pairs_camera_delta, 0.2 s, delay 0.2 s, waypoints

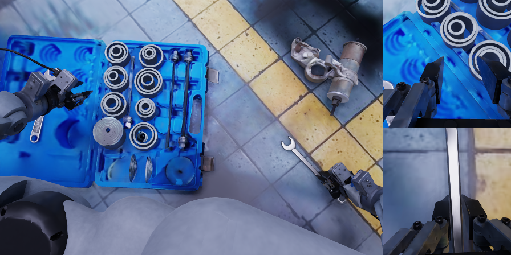R 404 150 1184, -34 -17 93, 74 -65 15, 14. L -307 -115 1083, 37 -29 89, 76 65 -10, 37. Camera 1203, 0 -22 -98

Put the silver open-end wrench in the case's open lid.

R: position x=-20 y=-16 z=-27 rotation rx=+0.3 ry=+0.3 rz=+0.0 grip=-14 | L: position x=+55 y=+4 z=-6 rotation rx=-0.5 ry=+1.3 rz=+6.3 grip=+1
